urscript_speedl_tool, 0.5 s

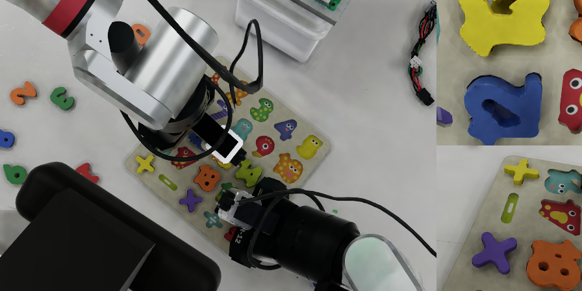R 14 806 53, -75 56 35, 42 0 91, 0. L -58 806 190, 0 100 2, -62 2 -78, 32. Camera 826, 0 98 18, 100 0 0

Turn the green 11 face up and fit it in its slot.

speedl(in_tool([0.000, 0.000, 0.001, 0.00, 0.00, 0.00]), a=5) # right
rq_move(255) # right
speedl(in_tool([-0.001, -0.003, 0.003, -0.02, 0.02, 0.00]), a=5) # left
rq_move(194) # left
